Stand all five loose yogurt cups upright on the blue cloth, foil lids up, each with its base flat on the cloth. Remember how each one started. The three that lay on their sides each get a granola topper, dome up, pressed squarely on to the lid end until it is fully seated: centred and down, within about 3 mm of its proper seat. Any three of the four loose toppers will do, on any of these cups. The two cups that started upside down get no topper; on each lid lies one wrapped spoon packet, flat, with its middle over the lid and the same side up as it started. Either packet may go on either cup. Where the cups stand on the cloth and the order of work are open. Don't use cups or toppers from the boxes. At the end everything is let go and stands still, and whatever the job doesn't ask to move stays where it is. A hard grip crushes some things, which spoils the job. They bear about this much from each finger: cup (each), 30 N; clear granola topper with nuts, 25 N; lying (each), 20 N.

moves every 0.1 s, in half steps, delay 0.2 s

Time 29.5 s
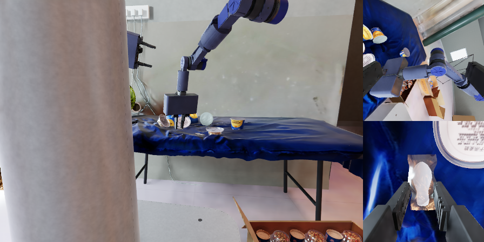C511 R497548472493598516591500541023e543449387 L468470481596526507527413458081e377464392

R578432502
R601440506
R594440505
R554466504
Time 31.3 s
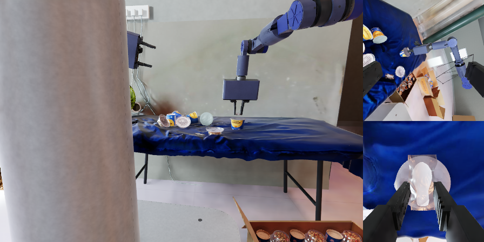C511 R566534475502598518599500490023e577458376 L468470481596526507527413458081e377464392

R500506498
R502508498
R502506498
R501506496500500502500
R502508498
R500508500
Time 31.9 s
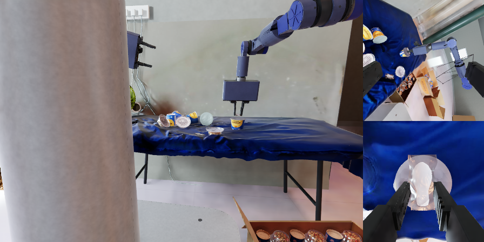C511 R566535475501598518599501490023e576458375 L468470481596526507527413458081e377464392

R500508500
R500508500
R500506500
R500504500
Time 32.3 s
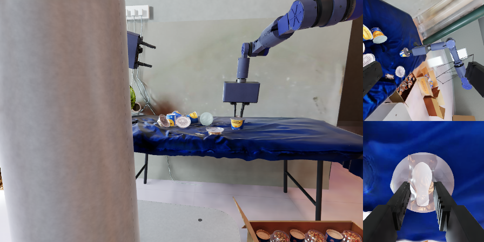C511 R566537474501598518599501489023e577458375 L468470481596526507527413458081e377464392

R500504500
hold
hold
hold
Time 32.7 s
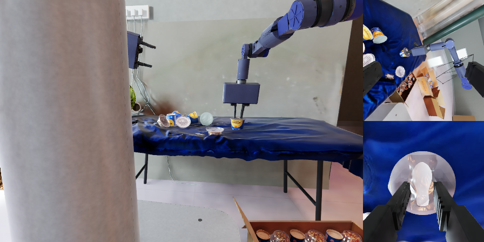C511 R566538474501598518599501489023e576458375 L468470481596526507527413458081e377464392

hold
R500500500500500500523
R500500500500500500523
R500500500500500500513
hold
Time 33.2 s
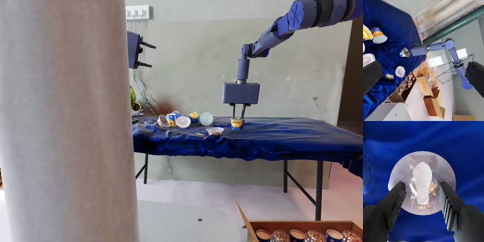C511 R566538474501598518599501489039e576458375 L468470481596526507527413458081e377464392

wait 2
R499452496
R499402494
R473406527512510508500
R444430557523518516500
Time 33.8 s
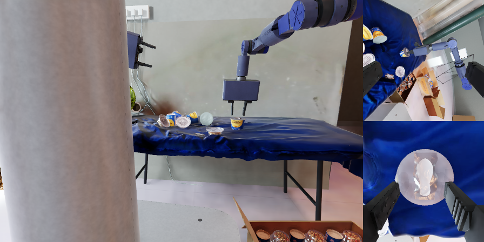C511 R566532473501598517599501490045e576459374 L468470481596526507527413458081e377464392

R460464536514510510500
R487492508
hold
hold
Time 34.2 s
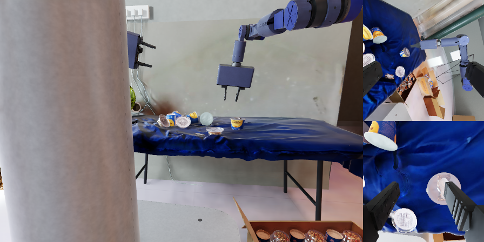C511 R558519481496596528598509483045e573459375 L468470481596526507527413458081e377464392

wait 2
R497504505502502502500e498500500
R487514519505504503500e492500503
R476528537509508506500e483498509
R464540549514510510500e476496513
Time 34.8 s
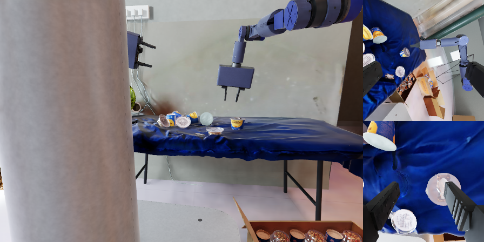C511 R558520482496596529598510482045e573459375 L468470481596526507527413458081e377464392

R455544555516512509500e472496515
R445548557516514511500e467494518
R443548555517512513500e467492518
R440544548517512513500e466492516
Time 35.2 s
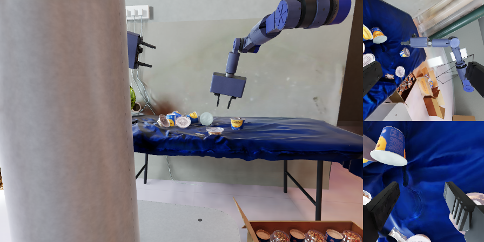C511 R550529492492592539595519475045e568458377 L468470481596526507527413458081e377464392

R444536539516512511500e470492514
R451530531514510510500e474492513
R463522521509508506500e479494510
R478512512507504503500e489496506
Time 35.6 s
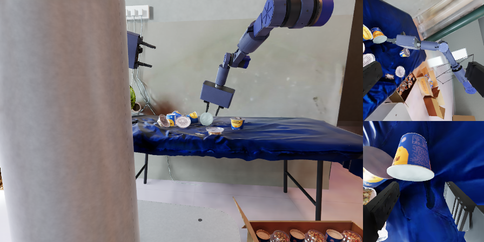C511 R538538502488586550590531469045e562457380 L468470481596526507527413458081e377464392

R491504504e496498503
hold
hold
hold
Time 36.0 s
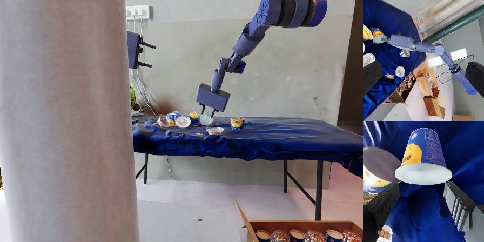C511 R534540504488583554589534468045e559456381 L468470481596526507527413458081e377464392

hold
R499506504507508507537
R499512506516512509537
R502510500511508506524
R500508500509508506507
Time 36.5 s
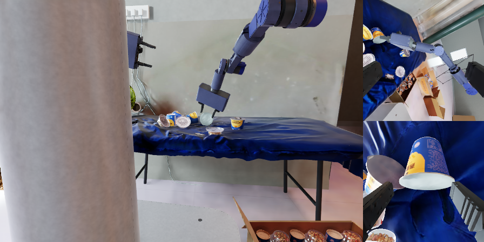C511 R535539506488581557587536467058e559456381 L468470481596526507527413458081e377464392

R501510504514510508500
R500510502511508506500
R501508504505504503500
R499508504
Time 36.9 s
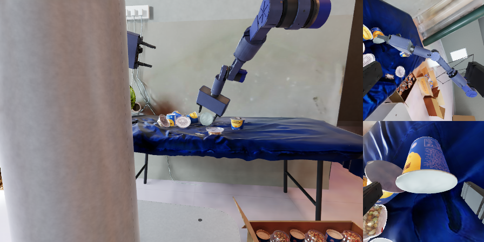C511 R534542506488574566582545465082e558458377 L468470481596526507527413458081e377464392

R499506506
R499504506
R499504506
R499506506
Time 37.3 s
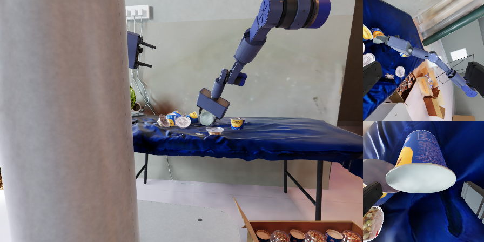C511 R534545506488573567581546464082e558457378 L468470481596526507527413458081e377464392

R499506506
R499504506
R499504506
R499506504
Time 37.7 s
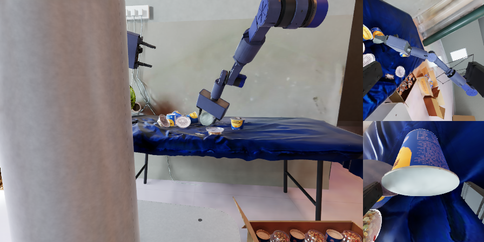C511 R534546507488573567581546464082e558457380 L468470481596526507527413458081e377464392

R499506506
R499506506
R499502504
hold
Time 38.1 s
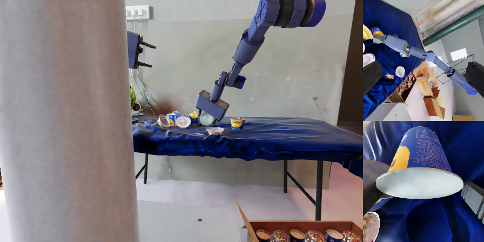C511 R534547508488573567581546464082e559456382 L468470481596526507527413458081e377464392

hold
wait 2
R500500500500500500495
R500500500502500500495
R500500500500500500493
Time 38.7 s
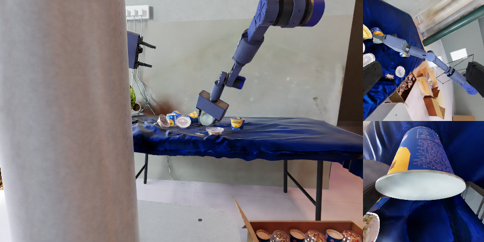C511 R534547509488573567581546464081e559455383 L468470481596526507527413458081e377464392

R500500500500500500493
R500500500500500500493
R502500500500500500493
R500500500500500500493
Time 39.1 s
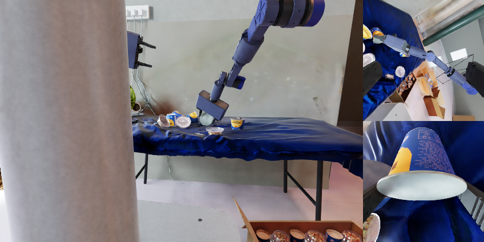C511 R534547509488573567581547464073e559455383 L468470481596526507527413458081e377464392

R500500500500500500495
R500500500500500500495
R500480500500500500506
R500460500
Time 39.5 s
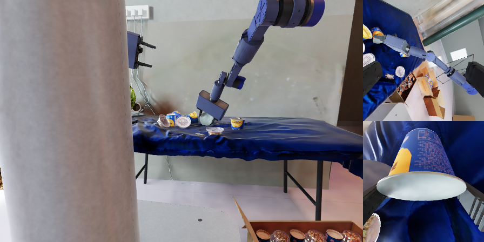C511 R534547509488573567581547464071e558455382 L468470481596526507527413458081e377464392

R500424500
R500396498
R469408473490508510500
R437432447479516518500
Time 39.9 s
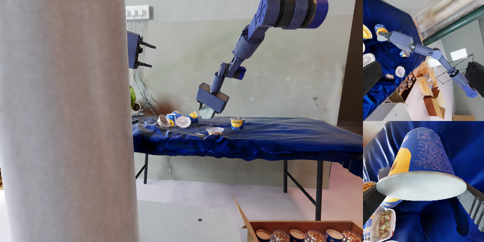C511 R534535509488573567581546464071e556457377 L468470481596526507527413458081e377464392

R426438439476518523500
R425438437474518523500
R425440437474518523500
R424436439476518523500
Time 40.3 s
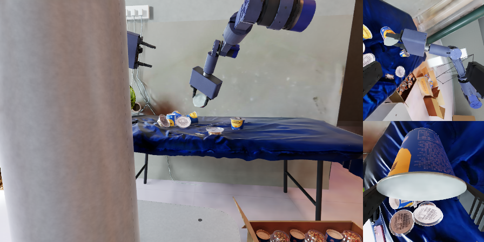C511 R521520498484581556569550448071e543458370 L468470481596526507527413458081e377464392

R455462466486510513500
R488490492
hold
hold
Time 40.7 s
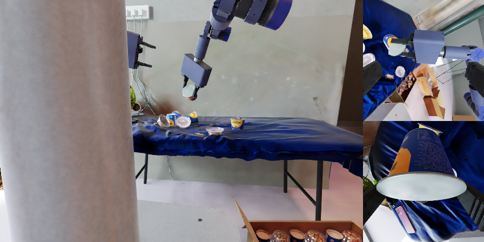C511 R510509489479585547557550435071e531454367 L468470481596526507527413458081e377464392

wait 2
R491512494495504505500e500500500
R469546477482514522500e501498508
R443580456465524539500e503496516
R423596435451534552500e504494524
